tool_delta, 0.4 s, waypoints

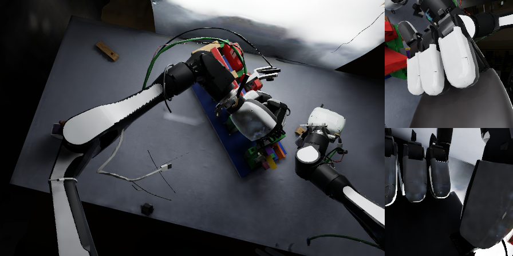R 354 950 217, -33 91 25, -63 -2 -78, 42, tips 43 107 72, 47 39 78, 26 78 11, 41 75 -2, 54 74 -18. L 209 780 241, 36 91 19, 45 0 -89, 49, tips 38 -108 77, 39 -33 80, 23 -72 15, 36 -75 1, 52 -72 -12. Camera 985, 0 97 24, 100 0 0

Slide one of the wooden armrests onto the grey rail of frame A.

R502494513500500500497t500501500i500499500m500500500 L512505485498504500506t500501500i500500500
